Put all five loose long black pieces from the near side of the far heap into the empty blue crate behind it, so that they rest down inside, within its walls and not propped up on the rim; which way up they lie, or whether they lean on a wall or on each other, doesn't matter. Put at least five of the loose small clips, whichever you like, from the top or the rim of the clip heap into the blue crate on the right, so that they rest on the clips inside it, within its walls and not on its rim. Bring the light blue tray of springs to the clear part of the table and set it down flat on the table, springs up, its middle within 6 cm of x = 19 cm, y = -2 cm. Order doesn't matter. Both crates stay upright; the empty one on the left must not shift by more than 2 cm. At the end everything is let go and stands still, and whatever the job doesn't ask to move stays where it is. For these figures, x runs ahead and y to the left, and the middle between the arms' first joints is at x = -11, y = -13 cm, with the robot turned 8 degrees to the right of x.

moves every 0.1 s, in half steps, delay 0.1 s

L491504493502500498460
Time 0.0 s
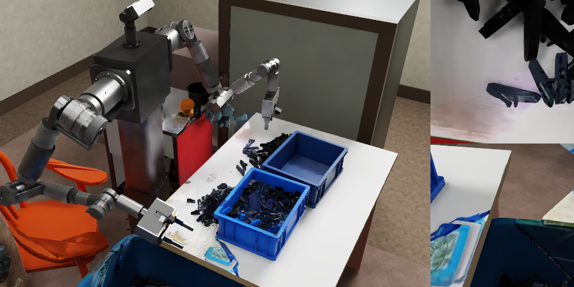C535 R480803539589533467465499406080e335782581 L566808729498600497468497405080e513784755

R502494496 L480512483506502499460
R502494496 L460524465513506496462
R502496498 L444534450517508494477
L422546431519512492492
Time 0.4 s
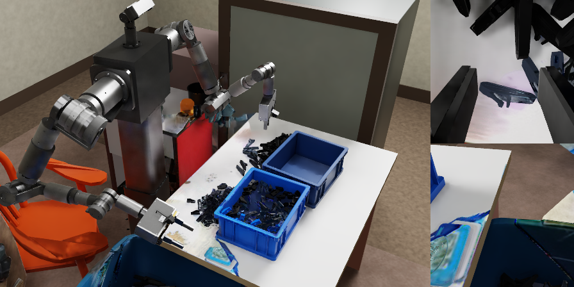C535 R480803539589533467465499406080e335782581 L561811723503600506466507406024e509787752

L411550420523512491500
L418556433521512493500
L431556453517510494500e459522491
L454546480510506499500e475514509
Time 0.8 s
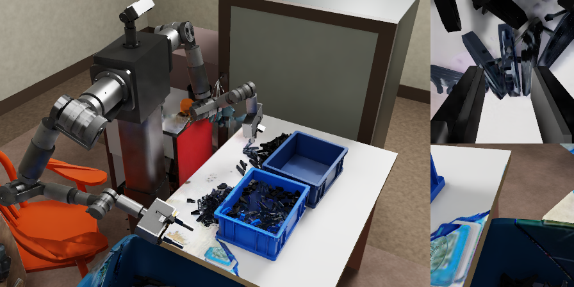C535 R480803539589533467465499406080e335782581 L545821709511597520462523410022e499792747

L476534501
L489520505
L494508501
L496504499
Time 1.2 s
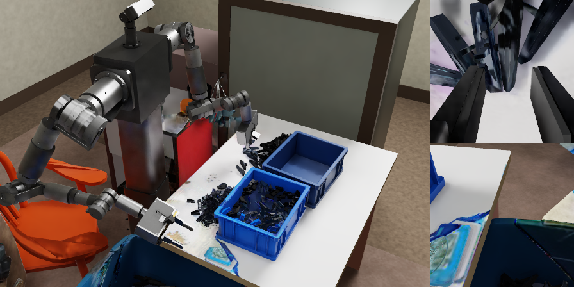C535 R480803539589533467465499406080e335782581 L543825710511597521461524411022e496794748

L496504499
L494502499
L496502499
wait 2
L494510503
L491520507
L484532512
L482542518
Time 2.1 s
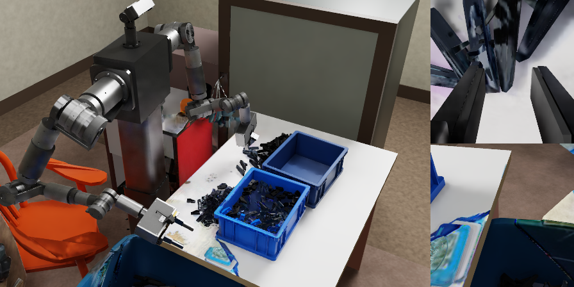C535 R480803539589533467465499406080e335782581 L541829711511597521460524411022e494795750

L484538518
L488530515
L493524511
L494520511
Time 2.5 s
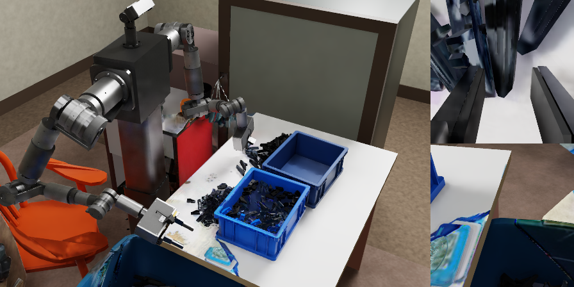C535 R480803539589533467465499406080e335782581 L539836713511597521460524411022e490797755

L497514508
L498508504
L498504502500500500478
L498502502500500500478
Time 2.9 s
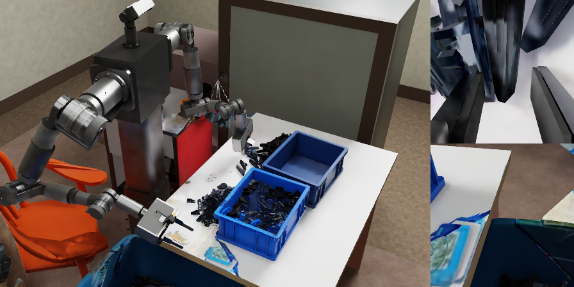C535 R480803539589533467465499406080e335782581 L538838714511597522461524411011e489797756

L500500500500500500490
L500500500500500500490
L500500500500500500490
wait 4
L496488499
L494476497
L499456490
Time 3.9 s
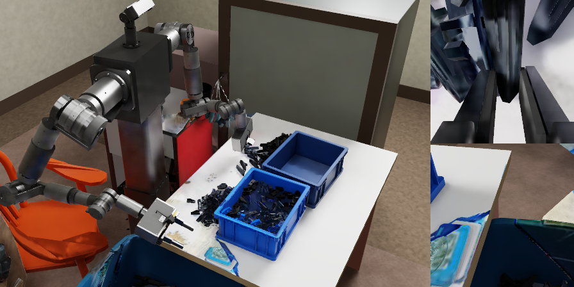C535 R480803539589533467465499406080e335782581 L537837715510597522460525412011e490797755

L506440485496502499490
L534422470492504497490
L557412463491504495490
L572402459489504494490
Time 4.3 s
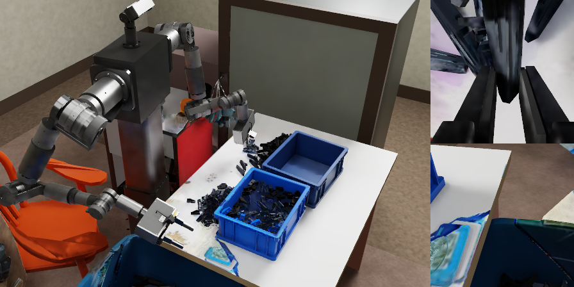C535 R480803539589533467465499406080e335782581 L543821710512598519459522411011e498793749

L578400456489506494490
L593410448487506494490
L602424445487506494490
L610442442489506494490e583428482
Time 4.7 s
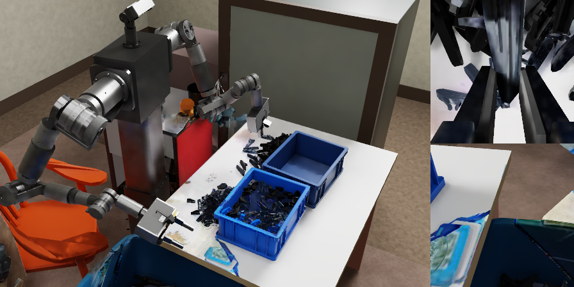C535 R480803539589533467465499406080e335782581 L561803700515598509455515412011e513781740

L615460440489506494490e580426490
L620476443491504495490
L618492443492504497490
L614512444490504497490
